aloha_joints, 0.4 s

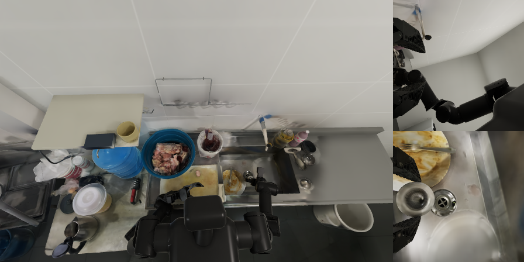R joints 3 -24 -12 -77 -21 56 9, 335 -466 110, 34 -3 -94, -21 -98 -5, 68. L joints 9 28 -38 -86 25 -59 -55, 209 -37 492, 3 -92 40, -95 -16 -28, 57. Camera 80 26 1596, 45 -2 -89, -4 -100 0
[0.151, 0.484, -0.660, -1.508, 0.435, -1.025, -0.961, 0.61, 0.048, -0.420, -0.205, -1.338, -0.369, 0.972, 0.153, 0.72]

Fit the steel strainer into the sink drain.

[0.151, 0.484, -0.660, -1.508, 0.435, -1.025, -0.961, 0.62, 0.033, -0.407, -0.198, -1.303, -0.346, 0.941, 0.120, 0.65]
